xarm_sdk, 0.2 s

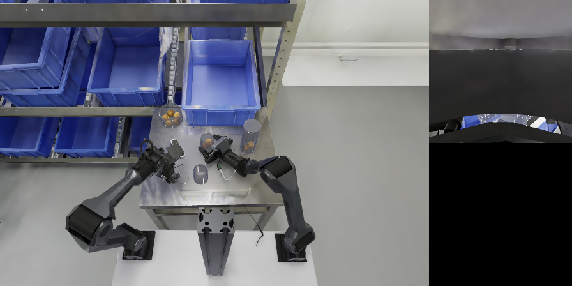R 433 34 43, 68 70 -22, -71 70 0, 78. L 271 192 114, 38 -5 -92, 77 57 29, 72. Camera -192 5 1004, 55 0 -84, 1 -100 0
right.set_servo_cartesian([433.1, 33.8, 42.7, 179.7, 77.4, -134.8])
right.set_gripper_position(842)
left.set_servo_cartesian([271.0, 191.9, 113.8, 162.8, 14.5, 121.8])
left.set_gripper_position(777)

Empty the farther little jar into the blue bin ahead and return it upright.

right.set_servo_cartesian([435.1, 42.2, 39.9, 179.6, 78.1, -134.5])
right.set_gripper_position(532)
left.set_servo_cartesian([271.0, 191.8, 113.8, 162.8, 14.6, 121.7])
left.set_gripper_position(770)
